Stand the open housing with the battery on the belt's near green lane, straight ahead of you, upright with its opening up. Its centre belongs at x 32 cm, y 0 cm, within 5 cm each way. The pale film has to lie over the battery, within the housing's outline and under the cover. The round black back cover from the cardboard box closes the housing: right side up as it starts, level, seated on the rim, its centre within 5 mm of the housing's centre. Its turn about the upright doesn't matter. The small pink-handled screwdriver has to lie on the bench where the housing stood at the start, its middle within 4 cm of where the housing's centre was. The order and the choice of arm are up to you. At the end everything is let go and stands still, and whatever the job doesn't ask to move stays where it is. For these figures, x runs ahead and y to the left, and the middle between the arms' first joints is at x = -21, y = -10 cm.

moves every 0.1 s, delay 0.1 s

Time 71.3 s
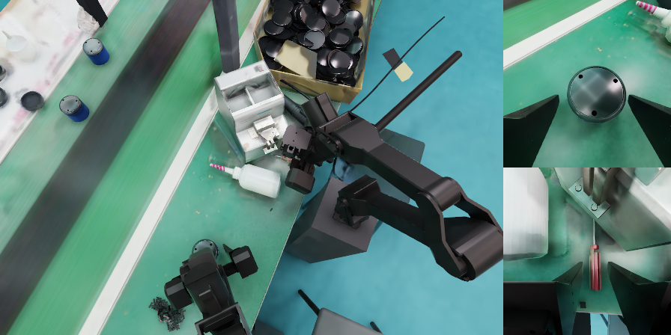C571 R521694322462592512533501594030 L469689264471573561591500543084

R500502500501500500477 L499502502500501500465
R500500500501500500491 L500500500500500500478
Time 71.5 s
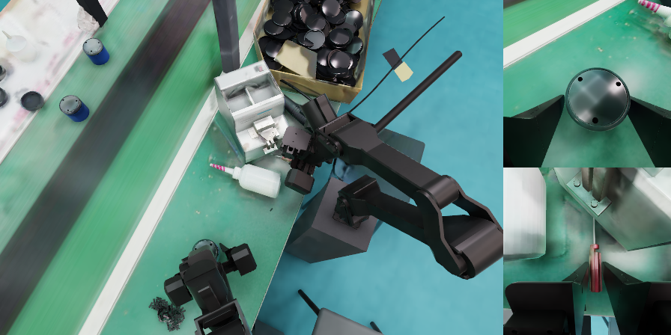C571 R521694322462592513534501594011 L469690265471573562591500542055

L500500500500500500495
L500500500500500500495
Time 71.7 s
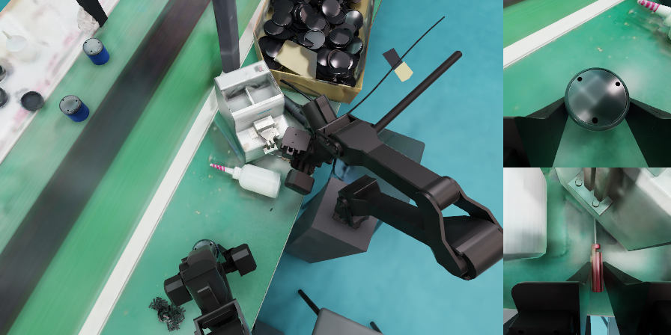C571 R521695322462592513533501594011 L469690265471573562591500542054

L500500500500500500494
R500500500500500500505 L500500500500500500504
hold
R504499490
R508498480
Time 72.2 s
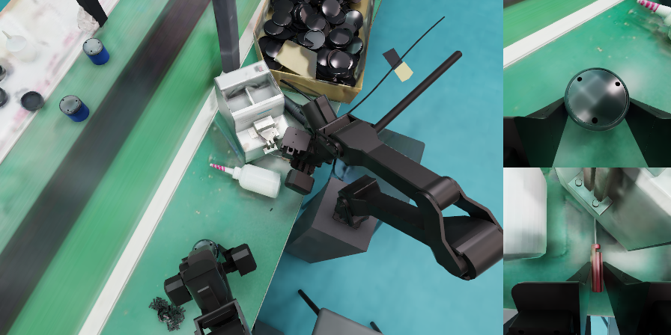C571 R521694322462591513533500594011 L469690265471573562591500542055

R508486480498500498500 L498488500500498500500
R506474485497500495500 L496477500500496500500
